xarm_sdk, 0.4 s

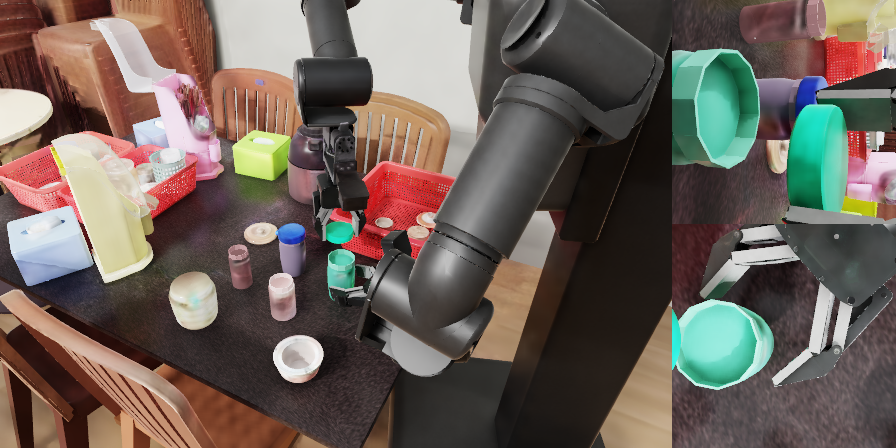R 272 -10 138, 0 0 -100, 94 34 0, 59. L 254 29 45, 83 -48 -29, -50 -87 0, 79. Camera 169 759 700, 12 -81 -57, -99 -14 0
right.set_servo_cartesian([272.0, -9.7, 138.0, 180.0, 0.1, 109.7])
right.set_gripper_position(473)
left.set_servo_cartesian([253.8, 29.1, 44.7, -179.4, -73.0, -30.5])
left.set_gripper_position(627)

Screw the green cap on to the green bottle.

right.set_gripper_position(383)
left.set_servo_cartesian([265.3, 23.9, 42.2, -179.3, -73.2, -30.6])
left.set_gripper_position(634)
